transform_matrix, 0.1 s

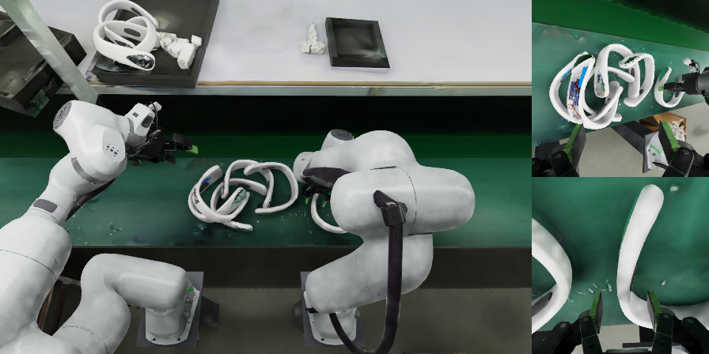R 332 -240 58, -23 10 -97, -19 -98 -6, 58. L 362 196 350, 22 -52 -83, 5 -84 54, 88. Camera -102 -48 1116, 46 0 -89, 0 -100 0
right matrix: 0.954 -0.189 -0.235 0.332 -0.169 -0.980 0.102 -0.240 -0.249 -0.058 -0.967 0.058; gripper: 0.058
left matrix: 0.974 0.053 0.221 0.362 0.164 -0.840 -0.518 0.196 0.158 0.540 -0.827 0.350; gripper: 0.088

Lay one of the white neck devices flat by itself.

right matrix: 0.953 -0.189 -0.235 0.337 -0.169 -0.980 0.103 -0.242 -0.249 -0.058 -0.967 0.072
left matrix: 0.974 0.053 0.220 0.362 0.163 -0.840 -0.518 0.196 0.158 0.540 -0.827 0.350
